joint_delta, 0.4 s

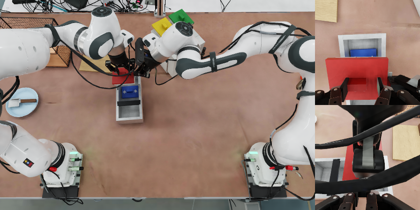R joints -6 64 75 -101 -59 143 -10, 390 125 208, -4 58 -82, 100 7 0, 17. L joints -36 1 -3 -129 -8 127 -36, 388 195 205, -11 -7 -99, 4 -100 6, 54. Camera -90 27 1044, 34 0 -94, 0 -100 0

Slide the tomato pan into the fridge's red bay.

R498499499500502496500484 L504498502500502496505500
